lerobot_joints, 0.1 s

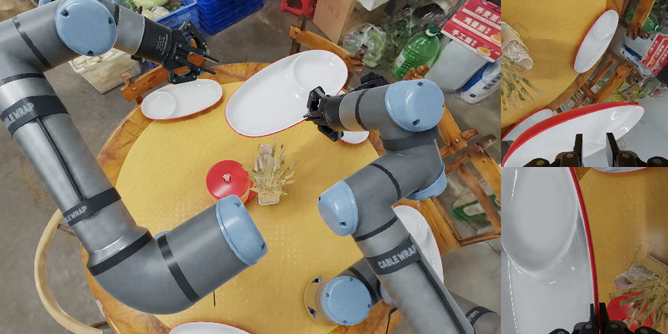R joints -45 -60 -109 -66 92 85, 375 -48 460, 38 44 -82, -52 -63 -58, 5. L joints -43 -73 -82 -141 45 -12, 400 201 541, 32 -70 -64, 83 -12 54, 25. Camera -51 -5 1074, 39 10 -92, 24 -97 0
{"right_j1.pos": -44.8, "right_j2.pos": -60.0, "right_j3.pos": -109.0, "right_j4.pos": -66.0, "right_j5.pos": 92.4, "right_j6.pos": 85.5, "right_grip.pos": 5, "left_j1.pos": -43.2, "left_j2.pos": -72.8, "left_j3.pos": -81.6, "left_j4.pos": -141.1, "left_j5.pos": 44.5, "left_j6.pos": -12.0, "left_grip.pos": 28}

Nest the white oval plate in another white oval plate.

{"right_j1.pos": -53.5, "right_j2.pos": -63.7, "right_j3.pos": -107.9, "right_j4.pos": -68.3, "right_j5.pos": 97.8, "right_j6.pos": 72.6, "right_grip.pos": 0, "left_j1.pos": -43.2, "left_j2.pos": -72.8, "left_j3.pos": -81.6, "left_j4.pos": -141.1, "left_j5.pos": 44.5, "left_j6.pos": -12.0, "left_grip.pos": 28}
